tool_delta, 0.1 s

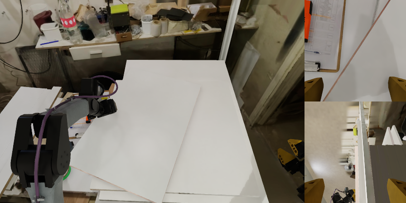R 520 686 356, -40 0 92, 0 100 1, 68. L -221 681 535, 7 83 55, 96 -22 20, 70. Camera 712, 0 76 65, 100 1 0

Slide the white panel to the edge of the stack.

R500500500500500500499 L474537492492493507501
